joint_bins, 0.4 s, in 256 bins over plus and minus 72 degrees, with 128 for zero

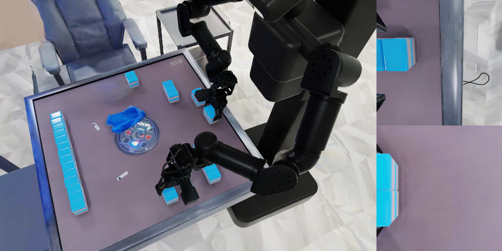R joints -36 -51 113 -122 -95 -11 -67, 154 -138 30, 26 1 -97, 4 -100 0, 73. L joints -31 29 -57 -92 135 -51 69, 483 172 102, 25 0 -97, 97 3 25, 75. Camera 571 581 1116, -22 -53 -82, -92 38 0

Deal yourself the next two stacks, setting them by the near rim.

128 128 128 128 128 128 128 219 128 128 128 128 128 128 128 180
